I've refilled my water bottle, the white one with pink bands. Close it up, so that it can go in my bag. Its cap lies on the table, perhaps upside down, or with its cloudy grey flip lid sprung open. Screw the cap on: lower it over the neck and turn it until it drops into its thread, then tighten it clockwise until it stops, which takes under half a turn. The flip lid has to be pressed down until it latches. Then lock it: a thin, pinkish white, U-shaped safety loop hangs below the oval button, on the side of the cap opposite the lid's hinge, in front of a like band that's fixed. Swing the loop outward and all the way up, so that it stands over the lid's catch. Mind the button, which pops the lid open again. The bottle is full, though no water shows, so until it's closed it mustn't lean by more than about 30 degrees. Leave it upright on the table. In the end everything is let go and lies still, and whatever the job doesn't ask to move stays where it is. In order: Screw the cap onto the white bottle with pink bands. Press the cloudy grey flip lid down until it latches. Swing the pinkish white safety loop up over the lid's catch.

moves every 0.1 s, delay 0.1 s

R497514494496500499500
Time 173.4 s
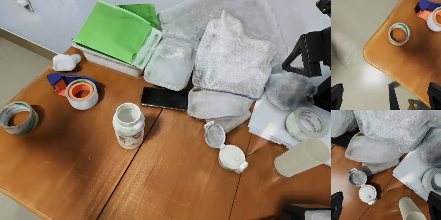C558 R573568322489588546597500524090 L400567286490587548598500521090

R493528489492499498500
R491534485491499497500
R491533484491499496500
R492531485493500496500
R493528487494501496500
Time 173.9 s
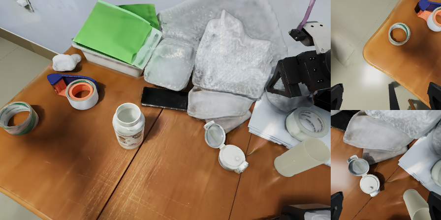C558 R569582317490594532596500528090 L400567286490587548598500521090

R493530486493501496500
R493531486492501496500
R494529487493501497500
R493531486492501497500
R493533486492501496500
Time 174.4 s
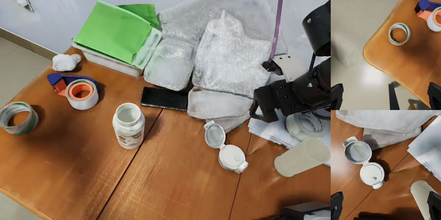C558 R566596310494598519595500530090 L400567286490587548598500521090

R492533486491501496500
R492535486490501496500
R493535487490502496500
R493533487491501496500
R496522491494502497500
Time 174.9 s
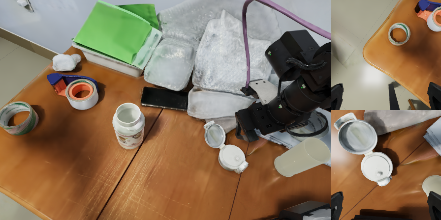C558 R562611304499600505595500532090 L400567286490587548598500521090

R497517493496501497500
R498515494496501497500
R498517492495501497500
R498516491494501497500
R499512492495501497500
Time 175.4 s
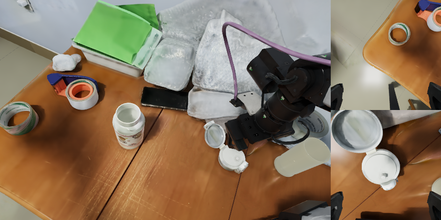C558 R560618302501600500595499532090 L400567286490587548598500521090

R499510493496501498500
R500509493496501498500
R500509492496501497500
R499509492495500497500
R500507493496500498500
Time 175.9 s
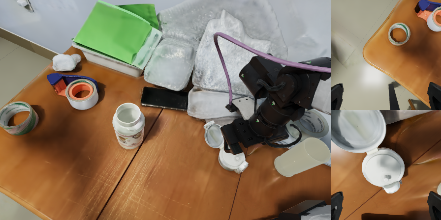C558 R559621301502600498595499532090 L400567286490587548598500521090

R501505494497501498500
R502502494497501498500
R502501494497501498500
R502501494497500498500
R502501494497500498500
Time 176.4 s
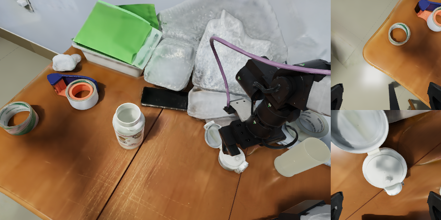C558 R559622301502600497595499532090 L400567286490587548598500521090

R502500495497500498500
R503500495
R502499496
R501499498
hold
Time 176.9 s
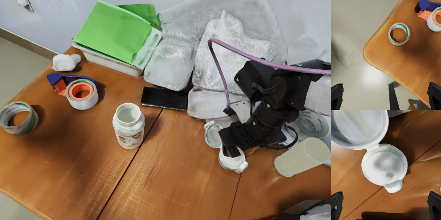C558 R560623299504600494595498532090 L400567286490587548598500521090

hold
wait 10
R499507501
R499514501
R499521501
R499526499
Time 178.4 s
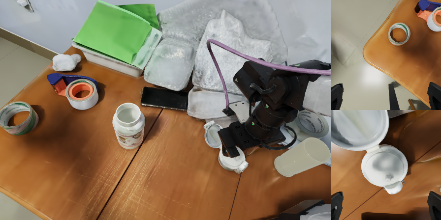C558 R559625300504600494595498532090 L400567286490587548598500521090

R499527499
R499527500
R500519501
R500518501
R500516501
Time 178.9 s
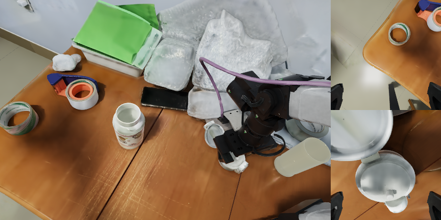C558 R559632299504600494595498532090 L400567286490587548598500521090

R501518499
R501514497
R501512498
R501512498
R502514497
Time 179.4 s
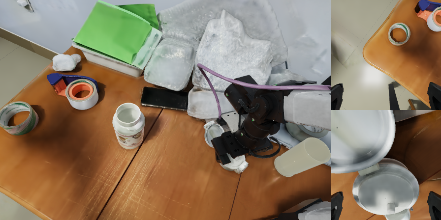C558 R559636300504600495595498532090 L400567286490587548598500521090

R502515496
R502513496
R502510497
R502507497
R502505497
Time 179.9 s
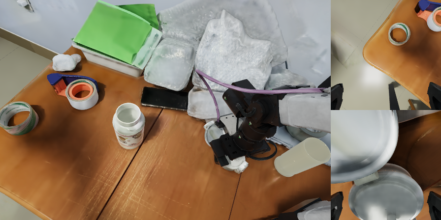C558 R559639300504600495595498532090 L400567286490587548598500521090

R502505496
R502505495
R502505495
R502504496
R501503498
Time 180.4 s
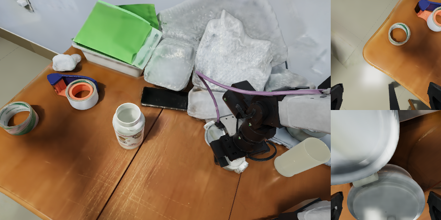C558 R559640299504600494595498532090 L400567286490587548598500521090

R501501499
hold
hold
R500500500501500500460 L510509503503505498500
R500499500501500500460 L521517506506511497500
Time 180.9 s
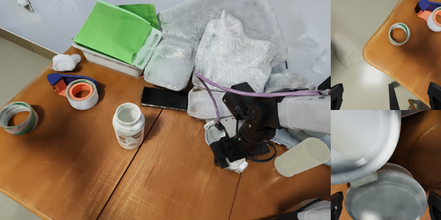C558 R560640299504600494595498532072 L400568286490587548598500521090

R500499500501500500460 L530523509508516495500
R500499500500500500460 L534519514512519495500
R500499500500500501460 L534516518514520495500
L534516519515520495500
R498484501500498501490 L531512518514518496500
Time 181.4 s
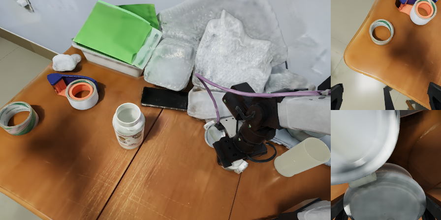C558 R560641299504600494595498532072 L411580287505584554600492502090

R496469502500496501490 L528509517513517496500
R495456504501495501490 L525506516513515496500
R495462505501495501490 L519502513510512497500
R490470505499488500490 L523506513511514497500
R485478504497481499490 L528509514512516496500
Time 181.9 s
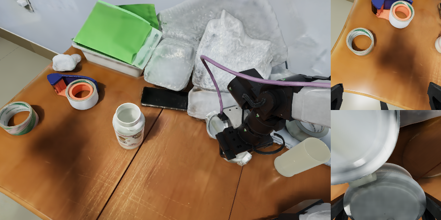C558 R558629301503600498594498535072 L419586291517578560598488487090

R480478509497475500490 L534516513513519495500
R478479514498472500490 L536516514514520494500
R478480514498471500490 L536514516515520494500
R477481513498470500490 L536512517516521494500
R477481513498470500490 L537511518517521494500
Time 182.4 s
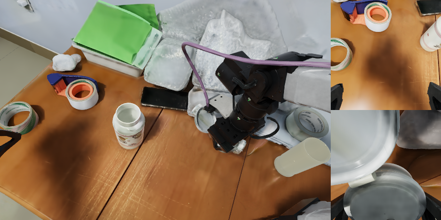C558 R550622306503600498580499559072 L430597293533572561593484468090

R478481514498469500490 L537512518517521494500
R478481514498469500490 L537513517517521494500
R478481513498469500490 L536512517517521494500
R477482512498469500490 L536511516517521493500
R477482511498469500490 L537510516517521493500
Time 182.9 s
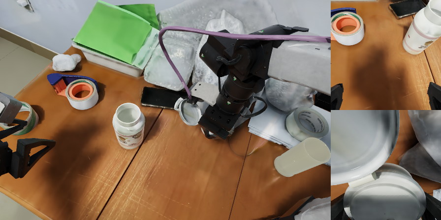C558 R540615313502600500552499586072 L444608298554560559581483444090

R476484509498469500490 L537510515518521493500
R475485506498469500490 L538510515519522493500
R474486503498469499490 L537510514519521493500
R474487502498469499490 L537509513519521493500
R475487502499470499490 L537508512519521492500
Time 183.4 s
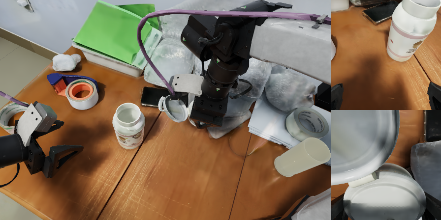C558 R530609316501600502518498598072 L457619302570550551565485425090

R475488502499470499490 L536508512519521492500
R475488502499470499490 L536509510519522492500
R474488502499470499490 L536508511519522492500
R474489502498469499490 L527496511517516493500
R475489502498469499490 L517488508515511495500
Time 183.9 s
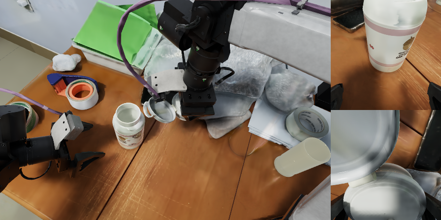C558 R519604318500600504483496598072 L469630306583539539546490412090

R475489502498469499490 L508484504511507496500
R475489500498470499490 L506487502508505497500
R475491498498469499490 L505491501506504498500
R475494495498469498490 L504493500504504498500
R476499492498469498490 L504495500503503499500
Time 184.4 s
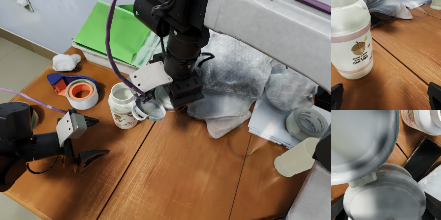C558 R509599320498600505450494586072 L470626307586533539543496410090

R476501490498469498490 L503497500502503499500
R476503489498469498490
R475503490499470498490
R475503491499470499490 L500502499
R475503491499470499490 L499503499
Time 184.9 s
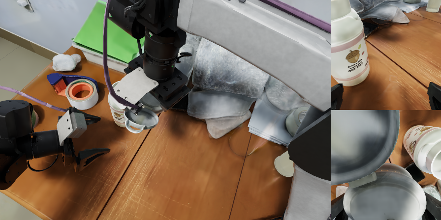C558 R499599317497600505423494563072 L471625307587531538540499408090

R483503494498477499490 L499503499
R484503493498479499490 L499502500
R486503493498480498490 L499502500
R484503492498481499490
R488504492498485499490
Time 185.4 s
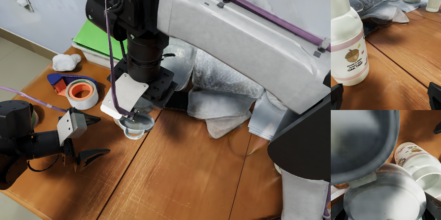C558 R493599316496600506410493544072 L471625307587532537540498408090

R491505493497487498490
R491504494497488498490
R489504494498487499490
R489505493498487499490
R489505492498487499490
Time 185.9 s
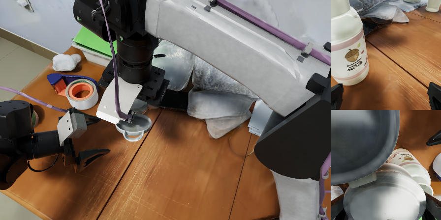C558 R489599315495600506405494529072 L471625307587532537540498408090

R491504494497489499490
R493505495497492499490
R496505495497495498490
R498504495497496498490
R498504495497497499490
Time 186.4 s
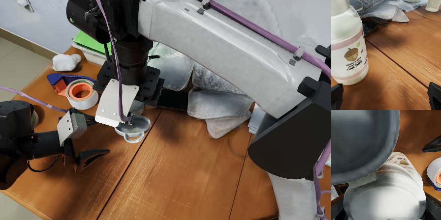C558 R488599314495600506403493523072 L471625307587532537540498408090

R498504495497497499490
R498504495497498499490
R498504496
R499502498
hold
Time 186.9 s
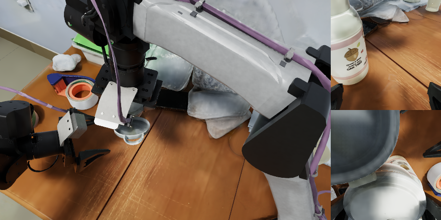C558 R487600313496600503402495520072 L471625307587532537540498408090

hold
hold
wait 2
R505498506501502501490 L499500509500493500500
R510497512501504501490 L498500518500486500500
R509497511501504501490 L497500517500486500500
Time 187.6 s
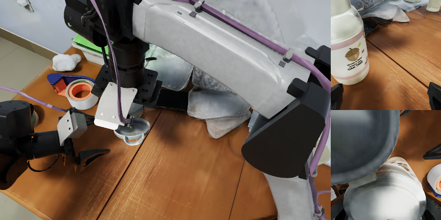C558 R487600313496600503402496520072 L471626308586532540543498410090

R512496513501505501490 L497499519500484500500
R512496512501504501490 L495499519500483500500
R511495511501504501490 L495500519500483500500
R509495508502503501490 L495500514500486500500
R508494506502503502490 L494500512500487499500
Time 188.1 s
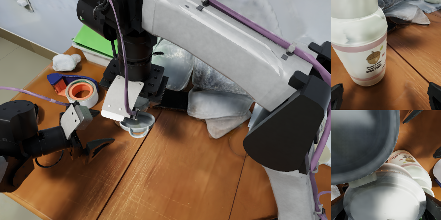C558 R491600317496600503403496525072 L471626314578533553556498417090

R507494506502503502490 L495499512500488499500
R508491507502503502490 L495500511500488499500
R508488509503503503490 L496499511500489499500
R508487509503503503490 L495498512501488499500
R507487507503503503490 L495498511501489499500
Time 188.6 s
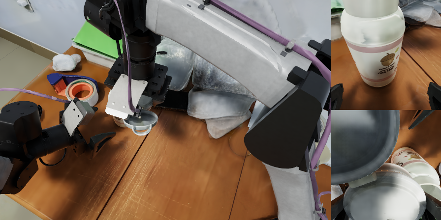C558 R493602319498600502404497528072 L470626318572534560565498424090

R505487505503502503490 L496498509501492499500
R504487503503501503490 L496497506501494499500
R503487503503501503490 L497496504502495499500
R503487503503501503490 L498496504502496499500
R503487503503501503490 L498496503502497499500
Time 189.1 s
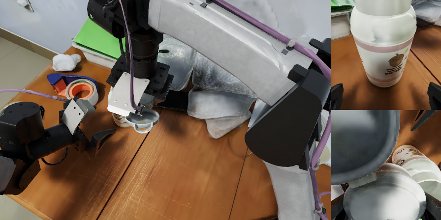C558 R493601320498600502404497528072 L469627319569534564568498427090

R503488502503501503490 L498497502501497499500
R502492501502501502490 L499497501
R501498501
R500504501
R499506501
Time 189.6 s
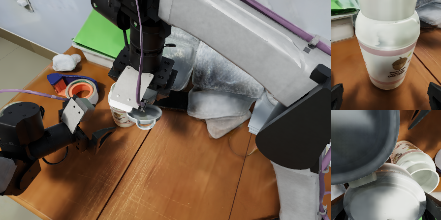C558 R494597320494600505405493529072 L469626320568533566570498429090

R499506501
R500505501
R500505500
R500505500
R500505500
R500505500
R500504500
R500504500
R500504501
R500502500
hold
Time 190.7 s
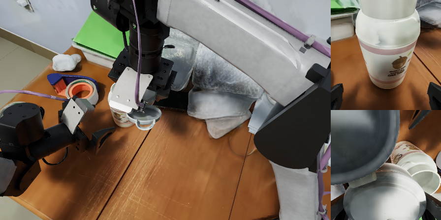C558 R494598320495600504405494529072 L469626320568533566570498429090

hold
hold
L508505507503501497500
L517511514506501495500
L516512514505501495500
R500498499 L516512517506500494500
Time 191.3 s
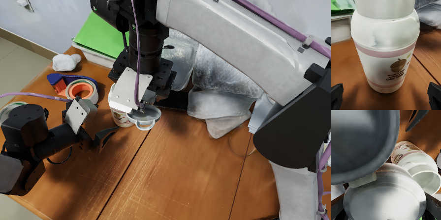C558 R494599321495600504405494529072 L473630321570531565569497427090

L513504519508498493500
R500498499 L513504522509498493500
R500498499 L510504515506498495500
R501498499 L507502512506498495500
R501498499 L506501512505498496500
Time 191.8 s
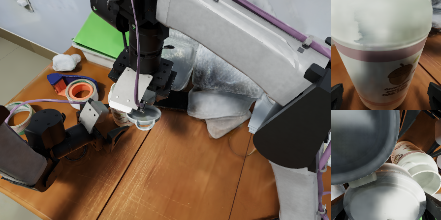C558 R494599321495600504405494529072 L477632326571522567569498427090

R501498499 L506505512504498496500
R501498499 L506508510503498497500
R501498499 L505508509503499497500
R501498499 L505509509502499497500
R501498499 L505509509502499497500
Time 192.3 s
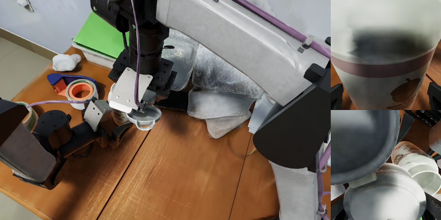C558 R494599320495600504405494529072 L479633329572517568569499427090

R501498499 L504508507501499497500
R501498499 L502507504
R501498499 L500506503
R501498499 L499506503
R500498500 L499507503
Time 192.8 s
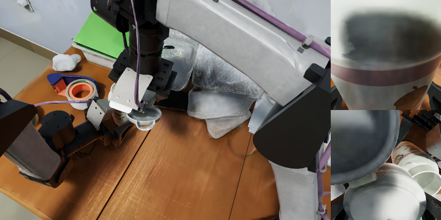C558 R494599320495600504405494529072 L481633330572514568569499427090

R500497500 L499508503
R500497500 L499507502
R500497500 L499504501
R500497500
R500497500
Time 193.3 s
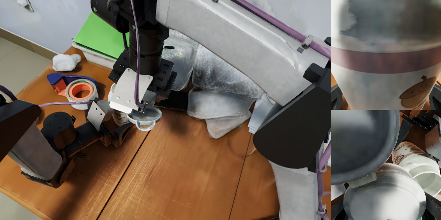C558 R494599320496600504405495529072 L481635331572514568569498428090

R500497500
R500498500
hold
hold
hold
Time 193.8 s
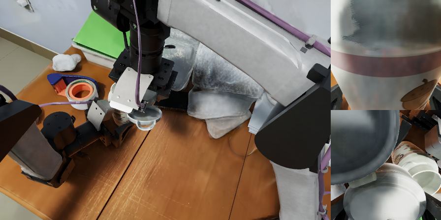C558 R494598320495600504405494529072 L481635331572514568569498428090

hold
L500501500500500500460
L500501500500500500460
L500500500500500500460
L500500500500500501460
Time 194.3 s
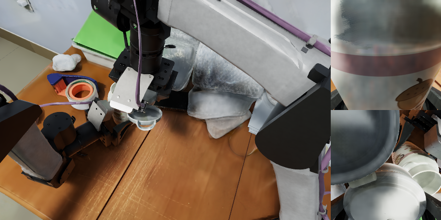C558 R494598320495600504405494529072 L481635331572513568569498428075

L500501500500500501460
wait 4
L506498495500502500490
L511495491500504500490
L517495485500506500490
L522495481500508500490
L520495482500508500490
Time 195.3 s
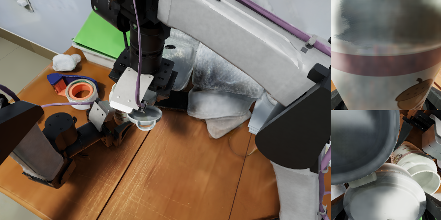C558 R494598320495600504405494529072 L482635330573513568568498427075

L519495482500508500490
L517495482500508500490
L517495482500508500490
L516495483500508500490
L515496484500508500490
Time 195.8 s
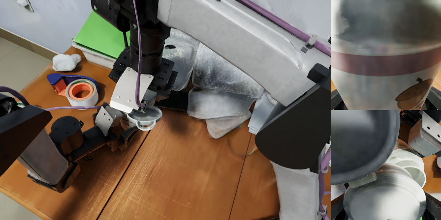C558 R494598320495600504405494529072 L488635326576513564564498423075

L513498485500508500490
L513499485500508500490
L514500484500508500490
L514501484500508500490
L512501485500508500490
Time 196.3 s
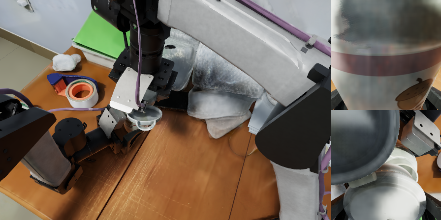C558 R494598320495600504405494529072 L491635324578513561562498421075

L509501487500507500490
L507501489500506500490
L506501489500505500490
L506500489500505500490
L505500491500505500490
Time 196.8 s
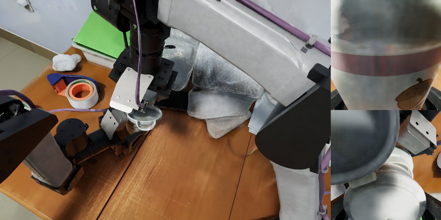C558 R494598320495600504405494529072 L492635323580513559560498420075

L504501493500504500490
L502500496
L501501498
hold
hold
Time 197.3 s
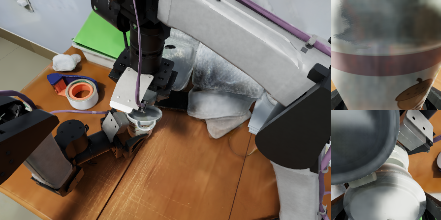C558 R494598320495600504405494529072 L493635321582513556557498418075

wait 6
R498506501499499499490
R497512503498500498490
R496517503497500497490
R496523504496500495490
R496520503497499496490
R497519502497500497490
R498516501498500497490
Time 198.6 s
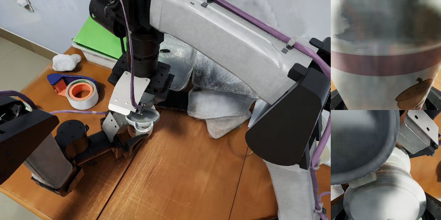C558 R494602321498600502404497530072 L493635321582513556556498418075

R499517501498500497490
R499517501498500497490
R500519501497500497490
R500520501497500497490
R500521500497499496490
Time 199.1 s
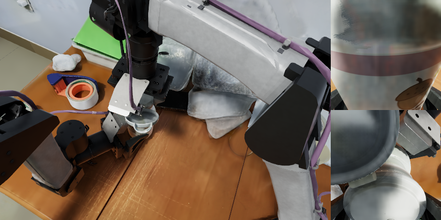C558 R493604321498600502405497530072 L493635321582513556556498417075

R499521500496499496490
R500518500497499496490
R500515500497500497490
R500512500498499498490
R500511500498499498490
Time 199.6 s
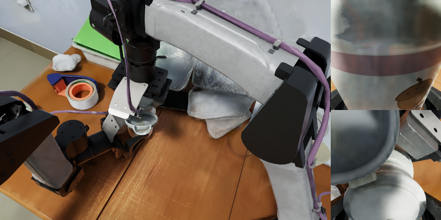C558 R493607321500600501404499530072 L493635321582513556556498418075

R500510500
R500509500
R500509499
R499509499
R500509499
R500508500
R500508500498517498490
R500508499498534499490
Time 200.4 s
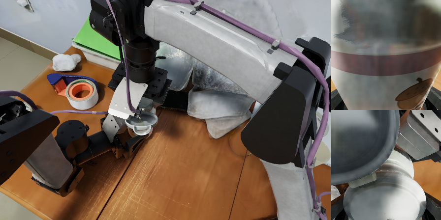C558 R493607321500600501405500531072 L493635321582513556557498418075

R500508499498549499490
R500508499498557499490
R499509499498561499490
R499509499498563500490
R499508500498564500490
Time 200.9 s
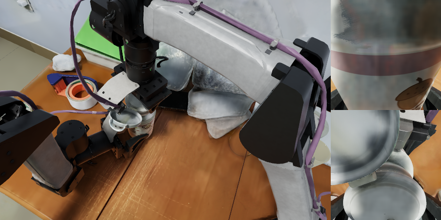C558 R493607321501600500434500575072 L493635321582513556557498418075

R498508500499565500490
R498508500499565500490
R497508501499565500490
R498506501500565501490
R497504501501565501490
